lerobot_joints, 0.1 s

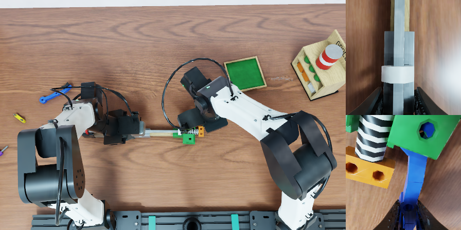R joints 37 113 76 -50 6 -75, 309 -54 44, 10 -6 -99, 93 35 7, 14. L joints 5 104 49 -37 30 97, 275 195 18, 4 -49 -87, -100 0 -5, 24. Camera 22 31 905, 33 3 -94, 0 -100 -4
{"right_j1.pos": 36.8, "right_j2.pos": 112.7, "right_j3.pos": 75.8, "right_j4.pos": -49.9, "right_j5.pos": 5.9, "right_j6.pos": -75.2, "right_grip.pos": 15, "left_j1.pos": 4.6, "left_j2.pos": 103.6, "left_j3.pos": 48.8, "left_j4.pos": -36.8, "left_j5.pos": 30.3, "left_j6.pos": 96.9, "left_grip.pos": 25}

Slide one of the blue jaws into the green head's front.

{"right_j1.pos": 37.3, "right_j2.pos": 112.9, "right_j3.pos": 76.1, "right_j4.pos": -49.1, "right_j5.pos": 5.8, "right_j6.pos": -76.2, "right_grip.pos": 0, "left_j1.pos": 4.6, "left_j2.pos": 103.6, "left_j3.pos": 48.8, "left_j4.pos": -36.8, "left_j5.pos": 30.3, "left_j6.pos": 96.9, "left_grip.pos": 0}
